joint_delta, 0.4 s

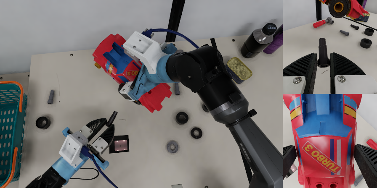R joints 23 100 -100 17 61 -28, 408 -52 228, 39 44 -81, 73 -68 -2, 94. L joints -30 83 -17 22 -46 -14, 292 54 117, 68 -67 -29, -69 -72 5, 20. Camera 169 -44 723, 33 -3 -94, -11 -99 -1

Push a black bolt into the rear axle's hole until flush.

R500500500500500500459 L377524456323478612486
